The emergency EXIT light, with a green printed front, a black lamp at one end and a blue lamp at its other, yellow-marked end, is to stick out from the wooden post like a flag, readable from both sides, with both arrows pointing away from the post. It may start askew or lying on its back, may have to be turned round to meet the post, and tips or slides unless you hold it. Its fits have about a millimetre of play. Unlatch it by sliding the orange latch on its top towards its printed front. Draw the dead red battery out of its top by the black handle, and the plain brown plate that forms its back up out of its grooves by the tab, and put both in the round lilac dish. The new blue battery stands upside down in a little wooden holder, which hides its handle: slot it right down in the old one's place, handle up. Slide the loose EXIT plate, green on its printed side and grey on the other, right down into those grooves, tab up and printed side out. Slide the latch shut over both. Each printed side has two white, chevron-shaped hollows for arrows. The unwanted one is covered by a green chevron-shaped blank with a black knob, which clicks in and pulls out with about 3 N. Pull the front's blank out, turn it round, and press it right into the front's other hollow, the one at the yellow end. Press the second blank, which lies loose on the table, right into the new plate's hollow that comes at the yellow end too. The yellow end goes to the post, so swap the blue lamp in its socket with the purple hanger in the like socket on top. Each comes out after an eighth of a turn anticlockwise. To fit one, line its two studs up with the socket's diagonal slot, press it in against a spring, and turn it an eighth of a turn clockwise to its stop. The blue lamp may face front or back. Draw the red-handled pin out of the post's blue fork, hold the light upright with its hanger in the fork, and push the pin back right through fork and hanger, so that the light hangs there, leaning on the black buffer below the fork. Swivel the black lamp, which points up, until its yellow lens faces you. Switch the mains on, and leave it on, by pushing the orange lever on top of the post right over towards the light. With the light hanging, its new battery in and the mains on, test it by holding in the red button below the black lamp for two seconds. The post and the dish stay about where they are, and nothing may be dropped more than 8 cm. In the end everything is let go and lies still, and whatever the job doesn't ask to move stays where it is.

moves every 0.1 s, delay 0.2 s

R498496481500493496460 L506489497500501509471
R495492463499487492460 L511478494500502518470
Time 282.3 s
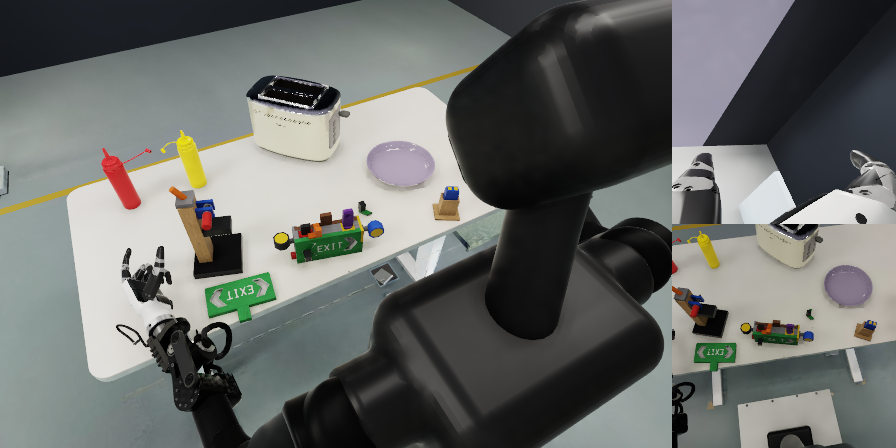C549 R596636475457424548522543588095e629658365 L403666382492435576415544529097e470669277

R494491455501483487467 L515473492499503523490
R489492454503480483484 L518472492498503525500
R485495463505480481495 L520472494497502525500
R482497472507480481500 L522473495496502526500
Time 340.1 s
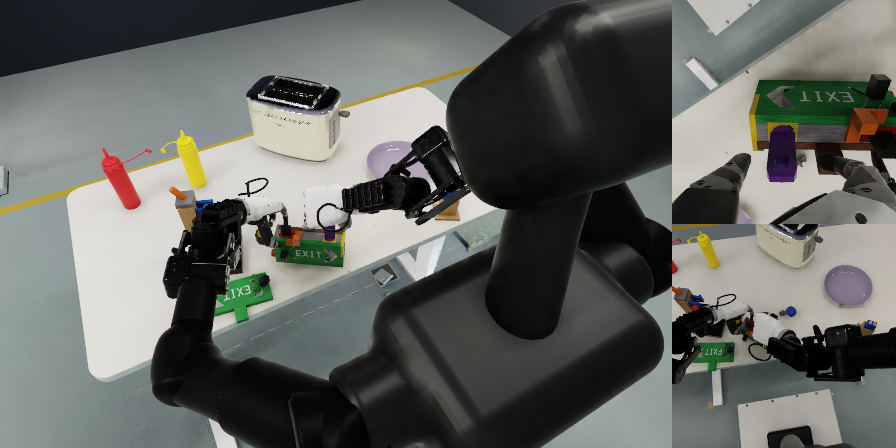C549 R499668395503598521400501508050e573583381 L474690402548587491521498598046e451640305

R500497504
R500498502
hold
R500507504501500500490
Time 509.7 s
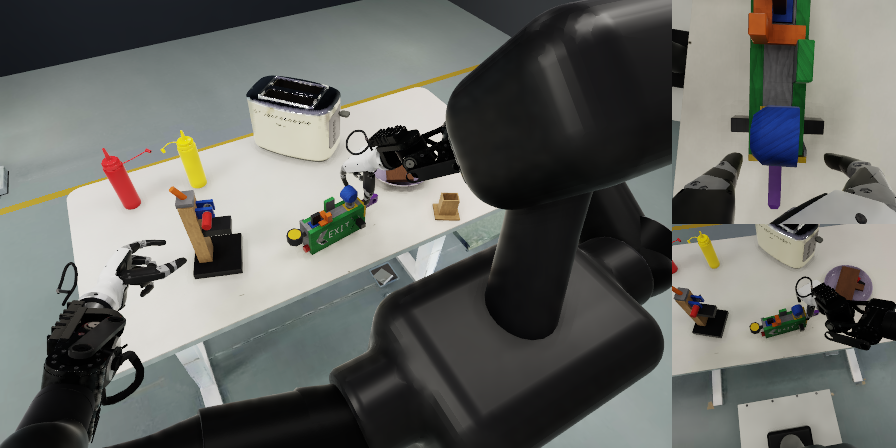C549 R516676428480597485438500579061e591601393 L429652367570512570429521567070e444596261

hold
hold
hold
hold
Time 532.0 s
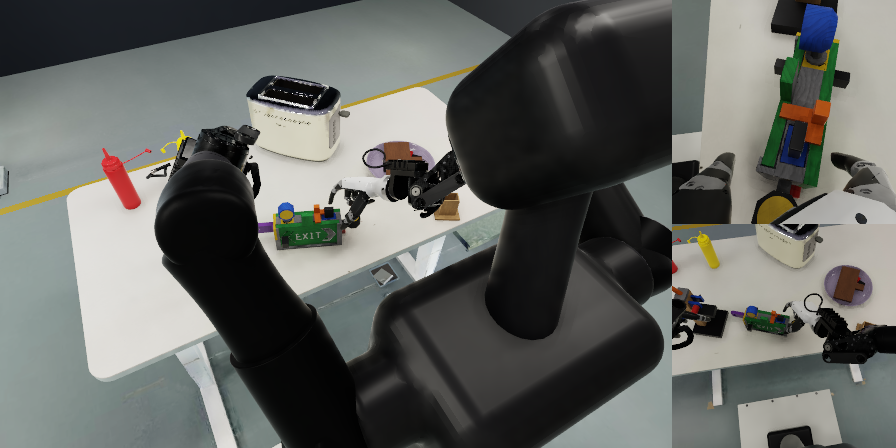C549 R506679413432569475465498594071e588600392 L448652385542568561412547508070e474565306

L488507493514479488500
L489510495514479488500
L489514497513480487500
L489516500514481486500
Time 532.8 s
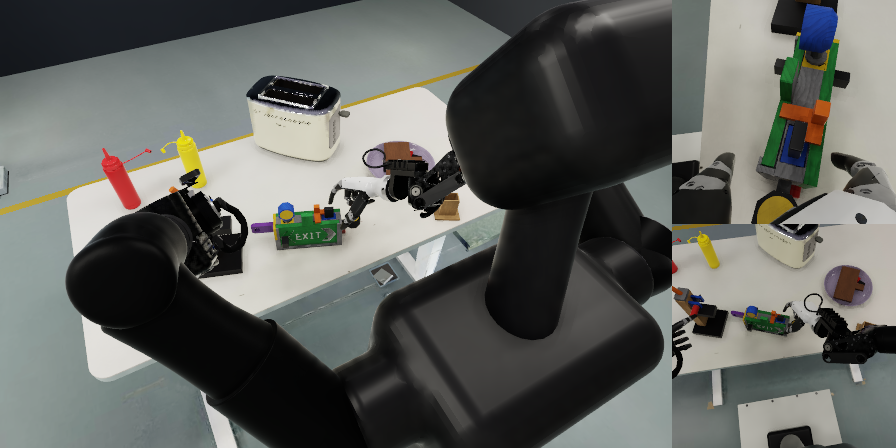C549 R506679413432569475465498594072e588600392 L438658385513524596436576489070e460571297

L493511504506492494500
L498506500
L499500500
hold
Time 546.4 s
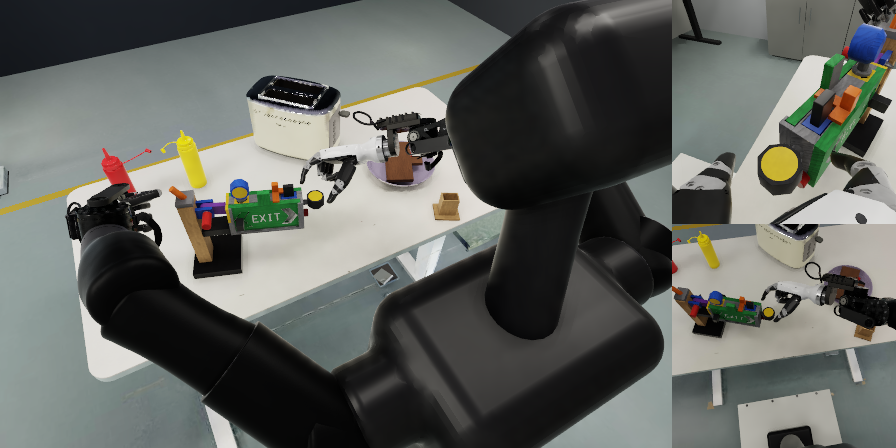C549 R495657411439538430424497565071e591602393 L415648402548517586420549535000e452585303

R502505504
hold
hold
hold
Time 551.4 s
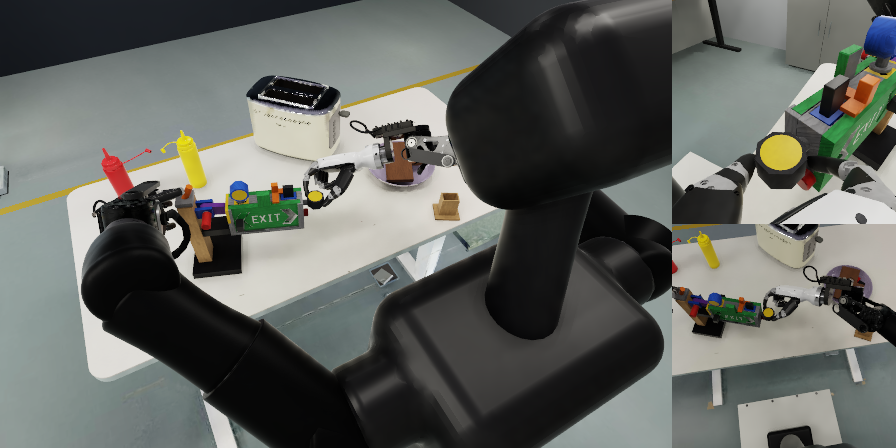C549 R494662409444534424419496558036e595628393 L425648403549517585421549536000e454580302

R501500502501500500471 L501509452508509507500
R501500502501501500471 L502509445509511509500
R501500501507501503490 L502509444509511508500
R501500501514500505490 L502508447509510507500e488516450
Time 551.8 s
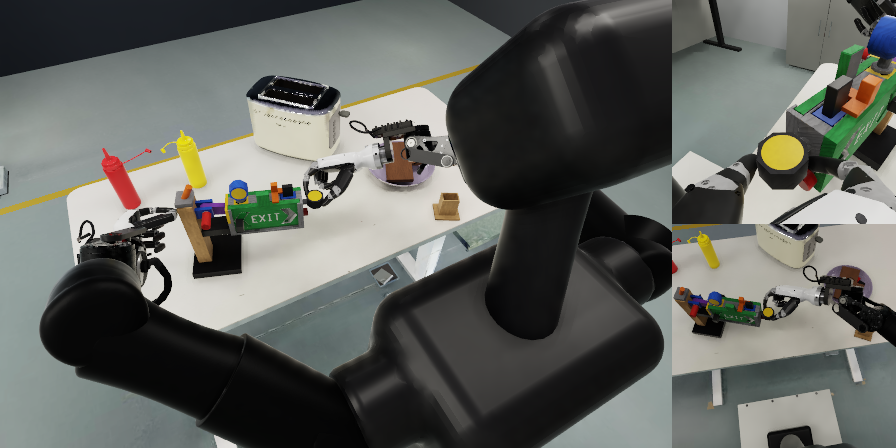C549 R493662409444534424419496558035e595628393 L426651386561514578423535553000e449582289

R501499499520500507490 L500507458507507506500e491517456
R501499498523500509490 L497506468505504504500
R501500498524499509490 L497503483502502503500
R501500498524498509490 L496503493
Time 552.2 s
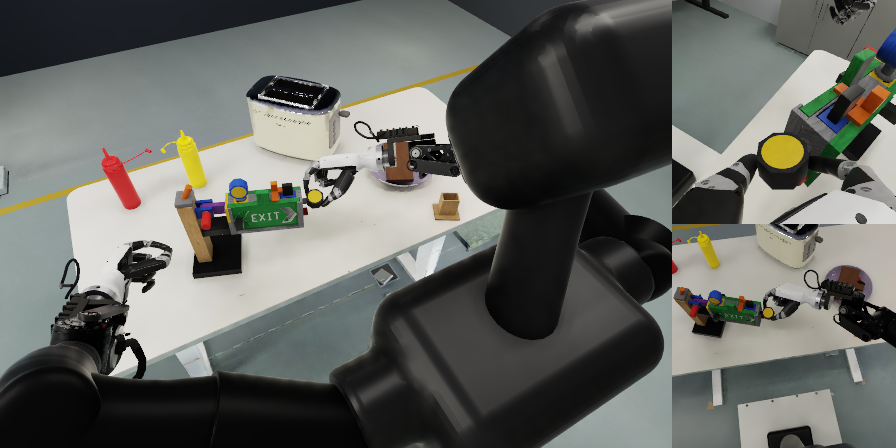C549 R493662409441546434420475555035e599628393 L429653370569512571429523566000e445586274

R501500498525498508490 L498500499e498506491
R501500498525498508490 L497500499e498507490
R501500498525497508490 L496500498
R501500498524497507490 L496502498
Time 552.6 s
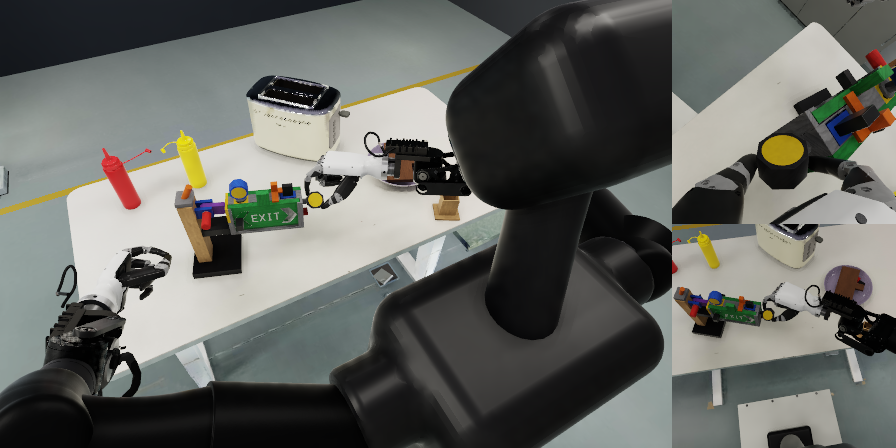C549 R494662409435561456424444535035e604630392 L429653367570512570429522567000e445588270

R501500499524497507490 L497499500
R501500499525496506490
R501500500521497505490
R500501500517497504490 Le499506493
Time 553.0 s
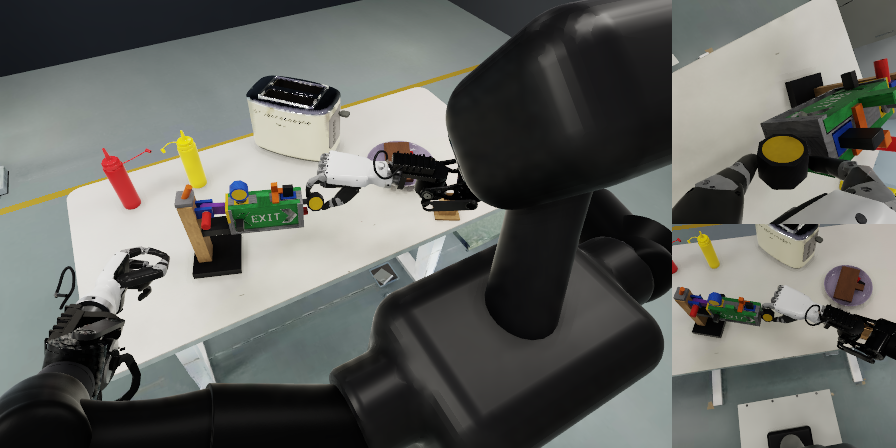C549 R494661408430567474429430510035e605631392 L428653367570512570429521567000e445589269

R500501501509499502490e502511496 Le498507493
Re503513496
hold
hold
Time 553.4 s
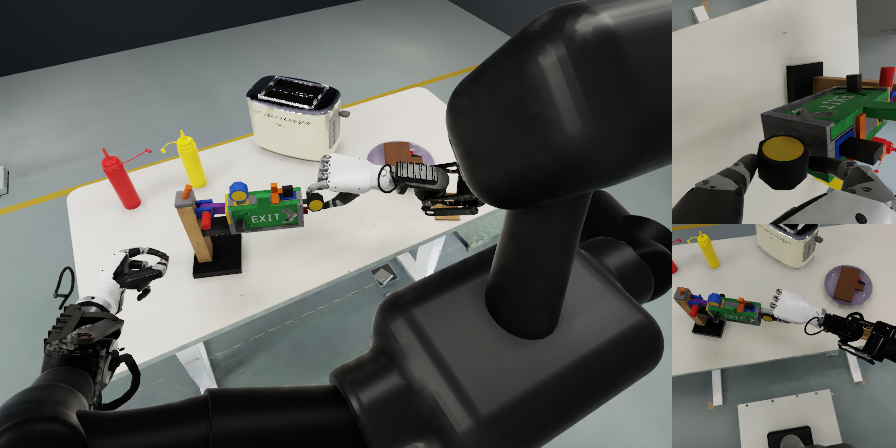C549 R494662408428568485432427494035e605633391 L428654366570513571428522567000e445590267

hold
hold
hold
hold
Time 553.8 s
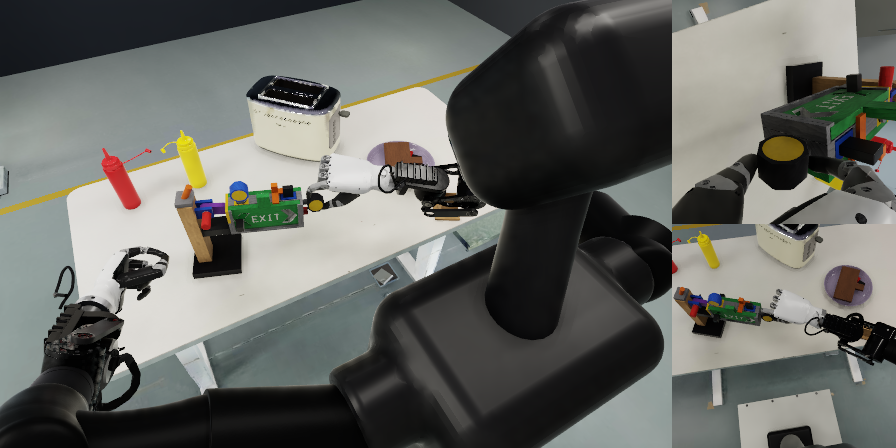C549 R494662408428568485432427494035e605634391 L428653367570513571429521567000e445590267

hold
R500499500507500501490
R500500500514500502490
R500501499515500503490
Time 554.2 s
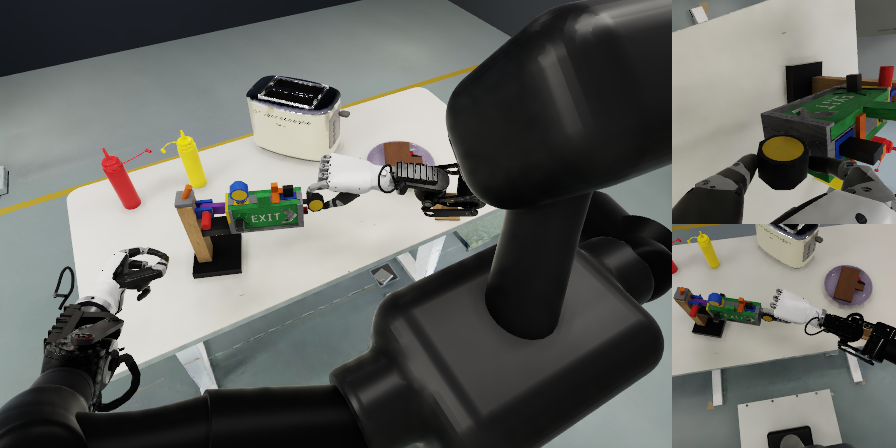C549 R494661408428568488432427491035e606634391 L428653367570513571429521567000e445590267

R500501499514500503490
R500501499508500501490
hold
R500500499497500500490
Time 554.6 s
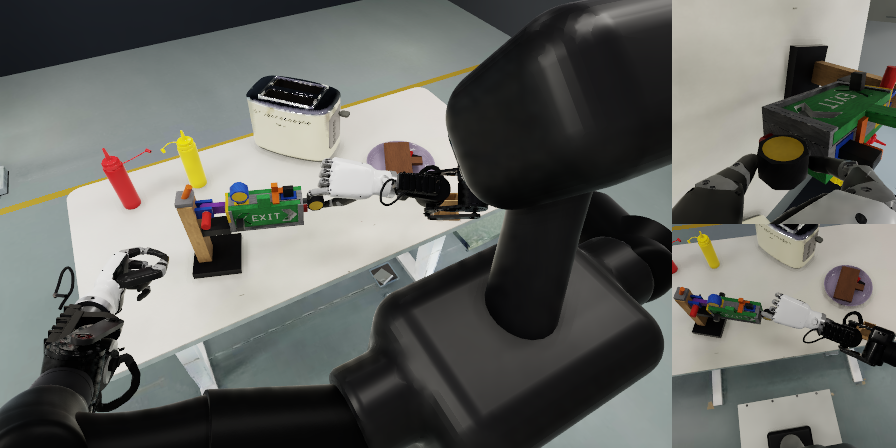C549 R494661408426567501435428477035e606635390 L428653367570513571429521567000e445590267

R500500499493500499490
R500500500491500498490
R500499500491499498490
R500499500495500499490
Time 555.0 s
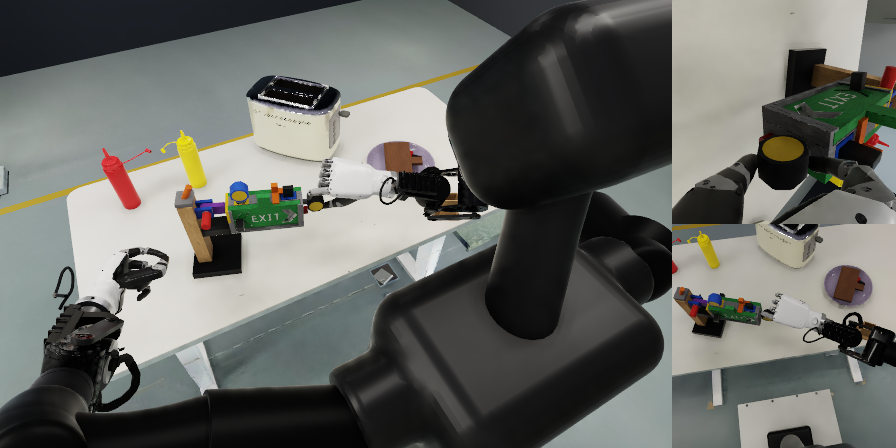C549 R494662408426568496434427482035e606635390 L428653367570513571429521567000e445590267

Re501504498
Re501505498
hold
hold
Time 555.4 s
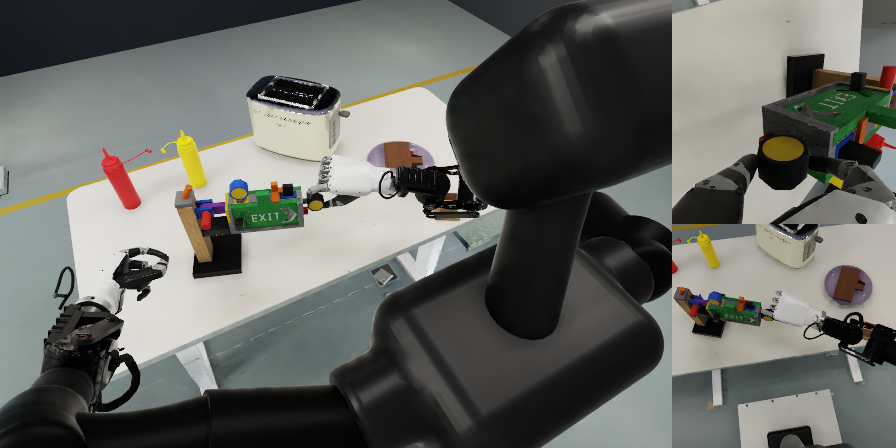C549 R494661408427568492433427487035e606635390 L428653367570513571429521567000e445590267

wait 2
R500501500500499500530
R500501500500499500530
R500500501500500500520
R500500500500500500506
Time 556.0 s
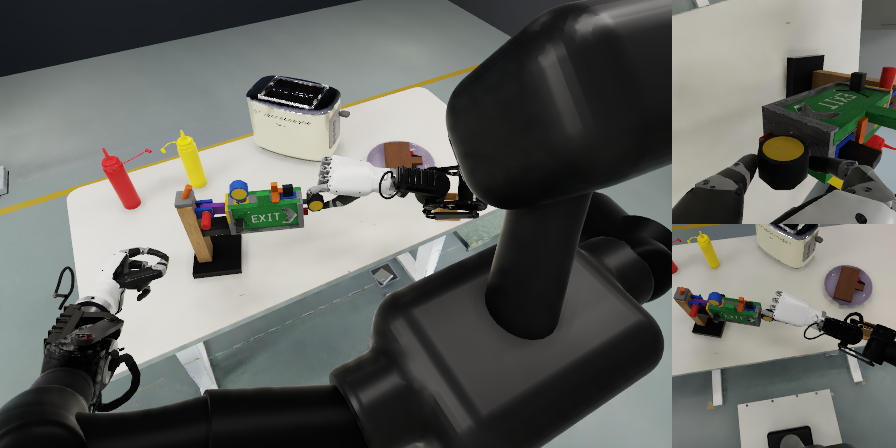C549 R494661408427568492433427486042e606635390 L428653367570513571429521567000e445590267

hold
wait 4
R506495500
R511490500
R514488502
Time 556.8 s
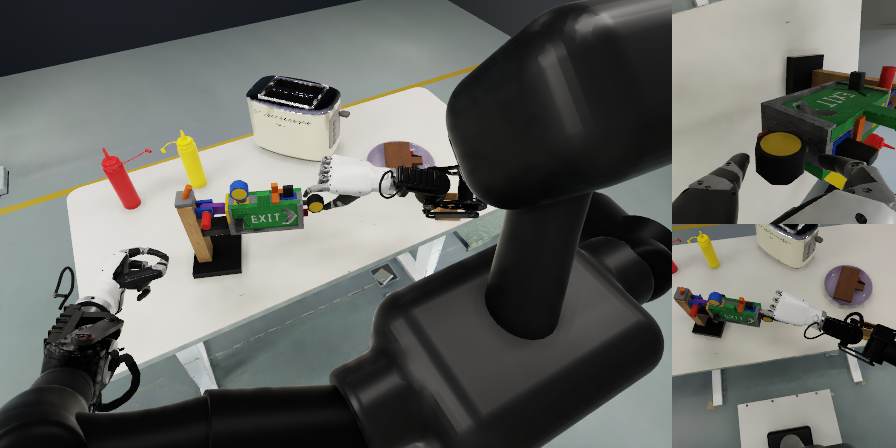C549 R494661408427568492433427486052e607635390 L428653367570513571429521567000e445590267

R514488502
R508493501
R503497501e504503498
R500499500
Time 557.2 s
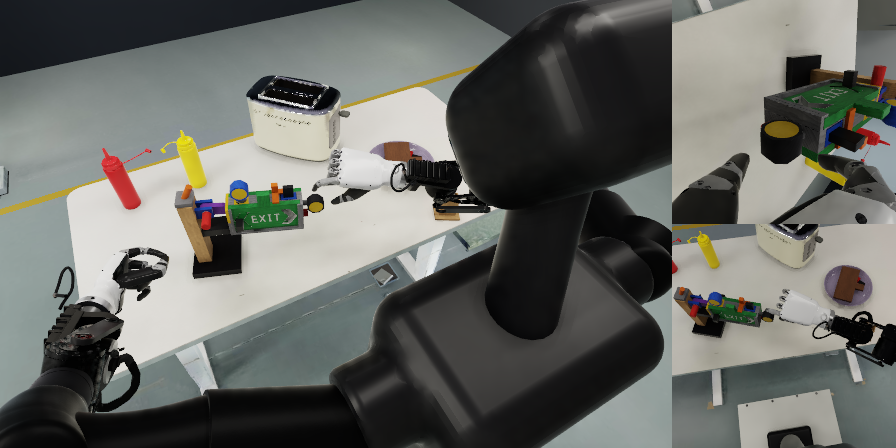C549 R499656408427568492433427486052e612633390 L428653367570513571429521567000e445590267

hold
hold
hold
hold
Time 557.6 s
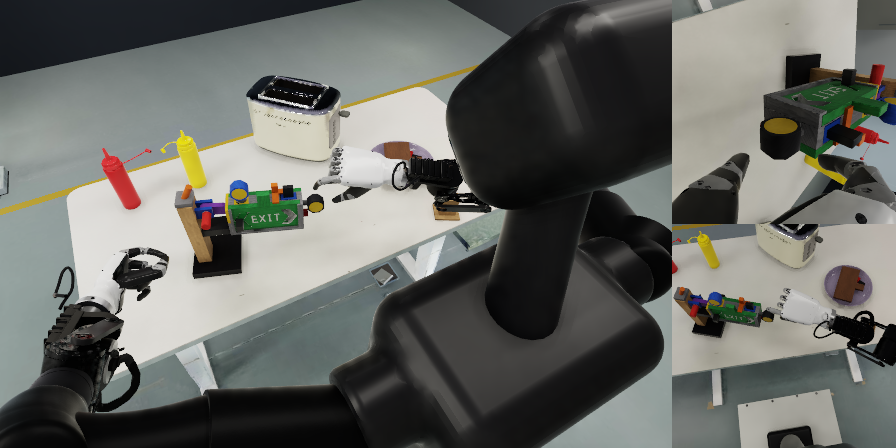C549 R499656408427568492433427486052e613633390 L428653367570513571429521567000e445590267

R503491491494500501460
R507480483489500501460
R508478488486500501470
R507481495483500501487
R505491507481500500500
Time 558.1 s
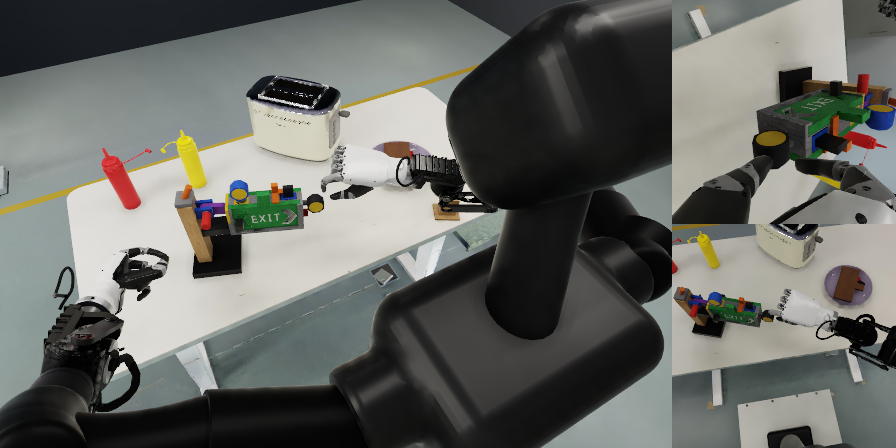C549 R501652404426566484434425495009e615632390 L428653367570513571429521567000e445590267

R503499517481500500500
R498516532479502500500
R494528540476502500500
R489538534477504500500
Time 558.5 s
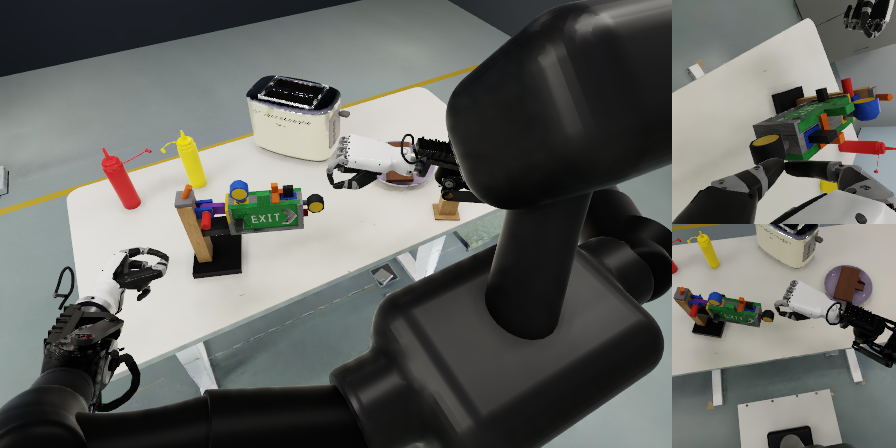C549 R502650408426558465434427517000e614632389 L428653367570513571429521567000e445590267

R485541525479505501500
R484539503482504502500
R484533489485505502500
R487523477489504502500
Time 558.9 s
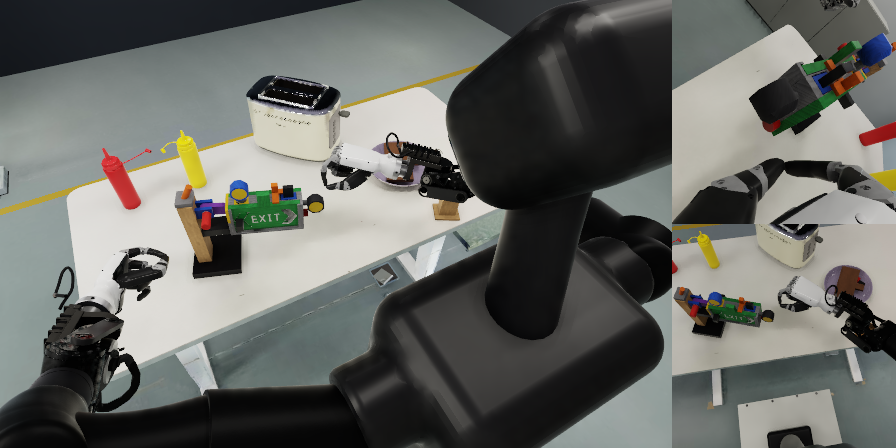C549 R498665420424544453437436543000e603641388 L428653367570513571429521567000e445590267

R490516473492503502500
R494508481496501502500
R498504494
R500500501
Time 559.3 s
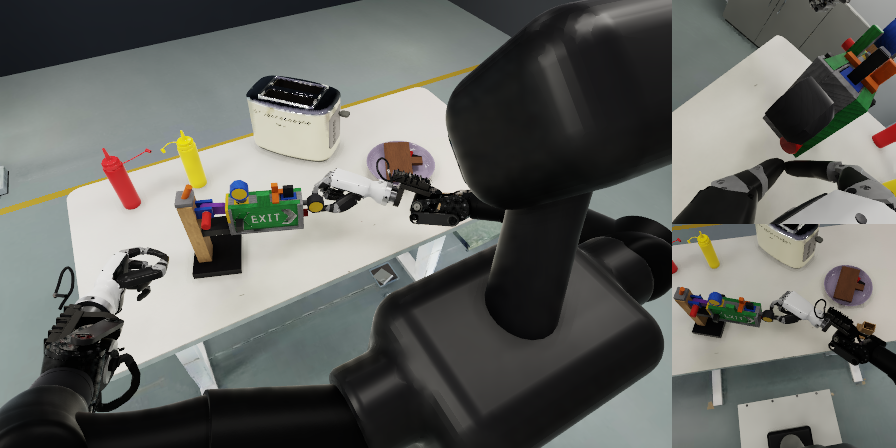C549 R493674411420535451441441555000e600648384 L428653367570513571429521567000e445590267

hold
hold
R495500500
R489500499
R487499498
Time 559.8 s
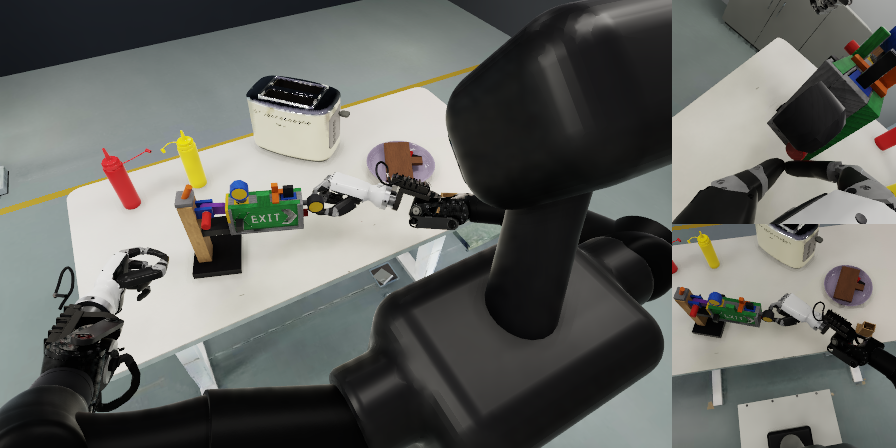C549 R493675411420534451441441556000e600649384 L428653367570513571429521567000e445590267

R488498498
R490499499
R491499499
R494499498
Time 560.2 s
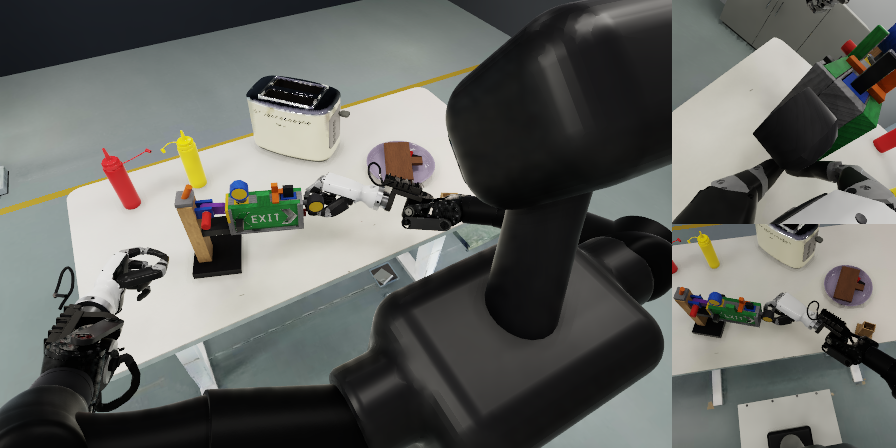C549 R488674410419534451442441556000e596649383 L428653367570513571429521567000e445590267

R497499497
R498500498
R498500498
R499499497
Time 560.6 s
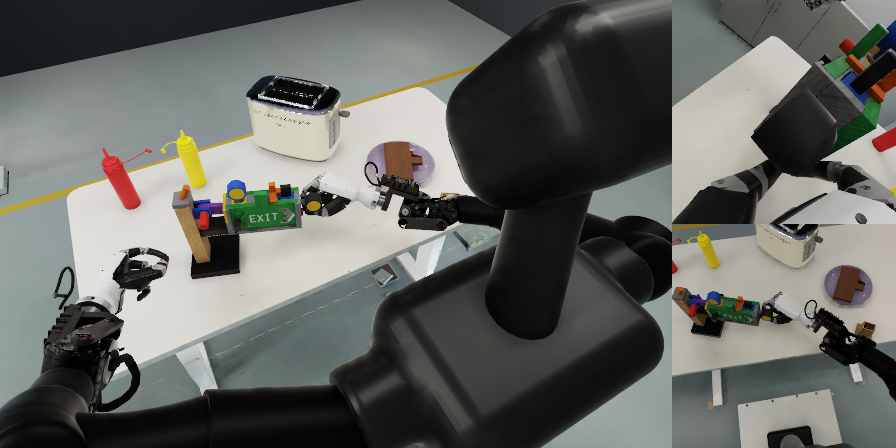C549 R487674410419534452442441556000e594649383 L428653367570513571429521567000e445590267

R499499497
R499499497
R499499498
R499500498
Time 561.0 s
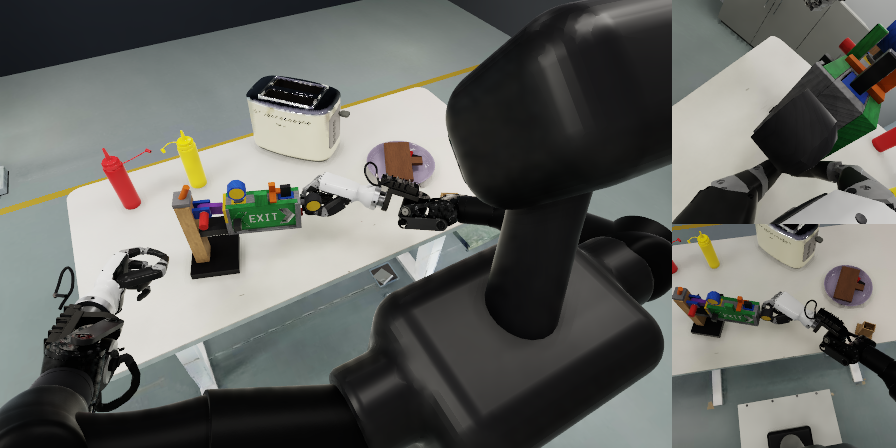C549 R487674410419534452442441556000e594649383 L428653367570513571429521567000e445590267

R499500498
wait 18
R511500502
R521500503
R531502502
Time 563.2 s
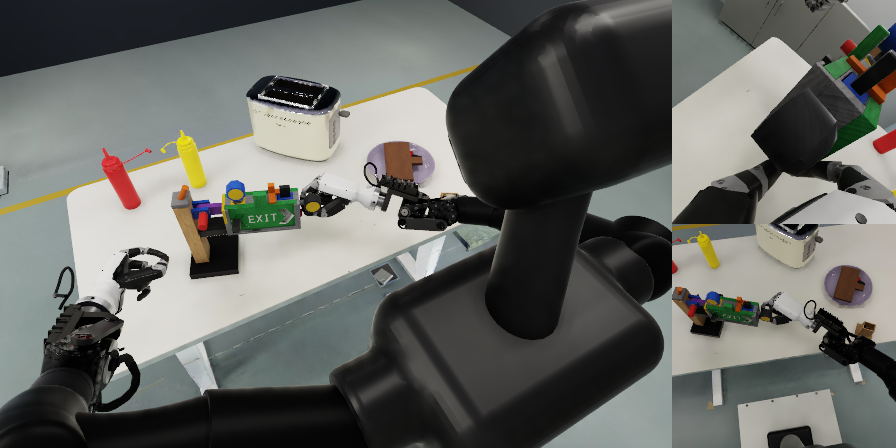C549 R487674409420534451441441555000e597649383 L428653367570513571429521567000e445590267

R536503498
R536503497
R532503497
R527503498
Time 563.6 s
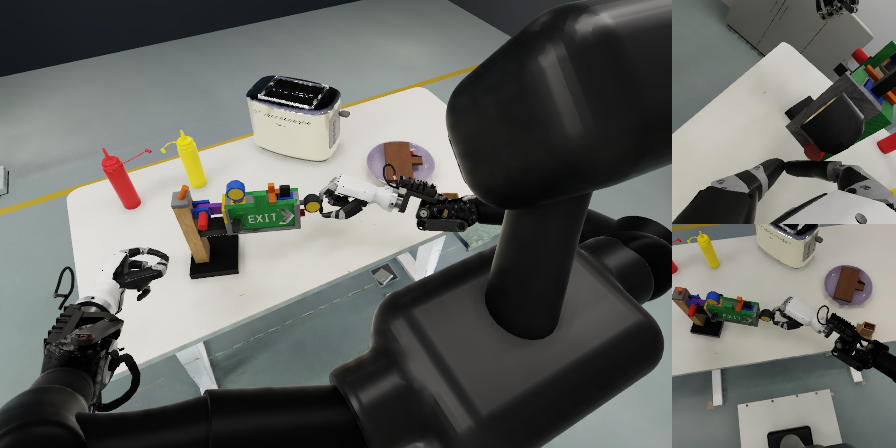C549 R500674407420534450441441555000e607649383 L428653367570513571429521567000e445590267

R522503499
R514502501
R511501501
R511500501
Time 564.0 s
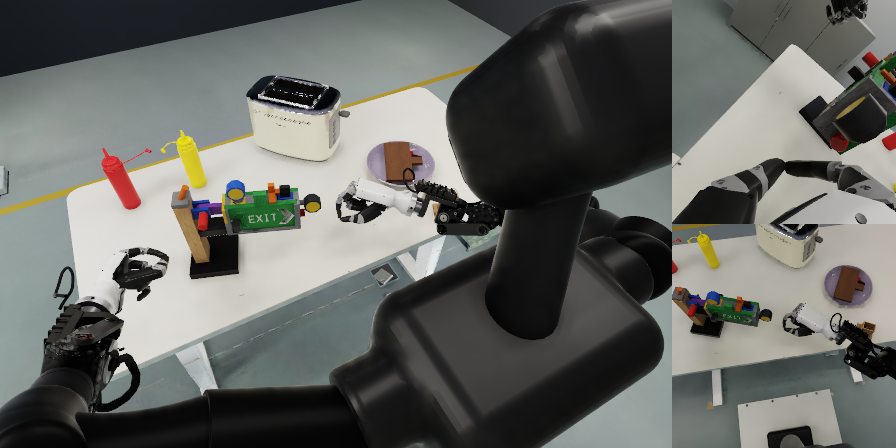C549 R507675406420534450441441555000e615648382 L428653367570513571429521567000e445590267

R512501501
R510501501
R509501501
R509501501
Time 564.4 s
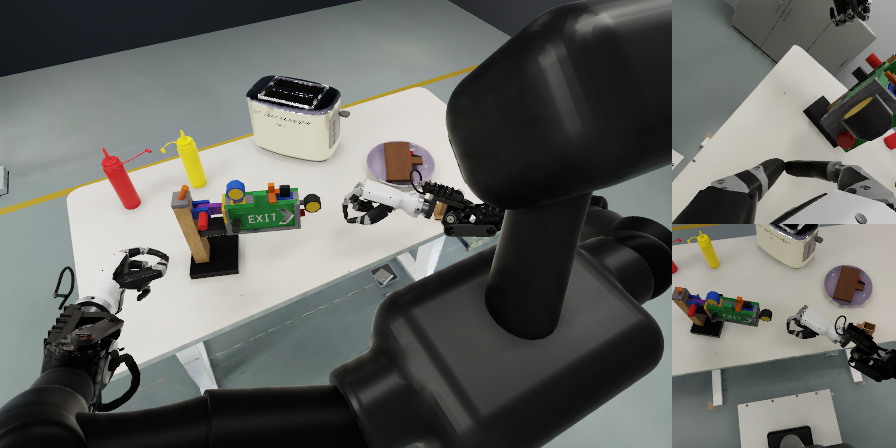C549 R511675405420534450441441555000e618647381 L428653367570513571429521567000e445590267

R510501502
R508500502
R505500503
R502500503
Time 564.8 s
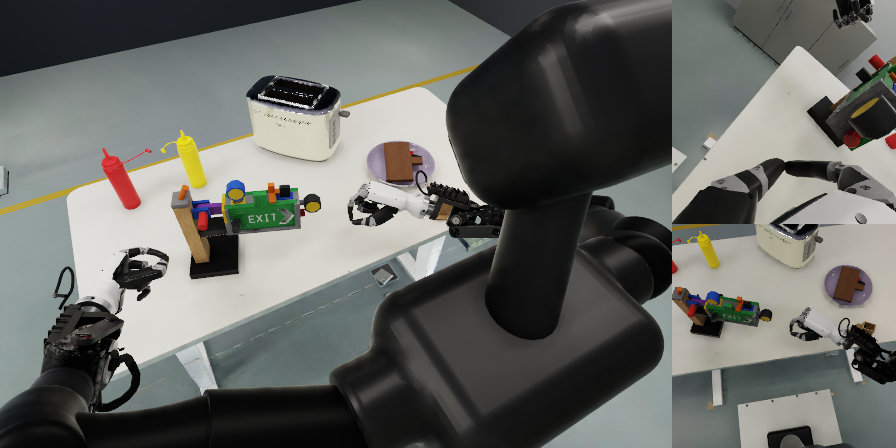C549 R514675404420534450441441555000e621647380 L428653367570513571429521567000e445590267

R502501504
R502501504
R502500503
R502500502
R501500502
hold
